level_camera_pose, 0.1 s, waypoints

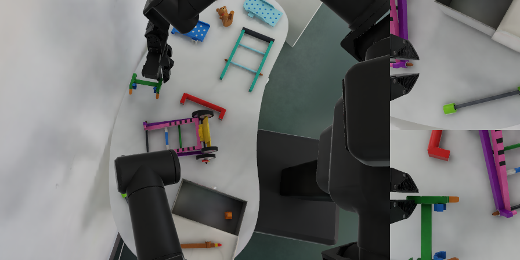R -128 897 422, -3 98 -19, -98 0 17, 12. L -160 862 58, -9 99 7, -98 -8 -18, 23. Camera 963, 0 97 24, 100 0 0
R468724355497598481402500517012 L460716264491599507402492482023

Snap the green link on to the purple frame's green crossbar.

R474704356489595471403497525000 L460697257495598518404500472023
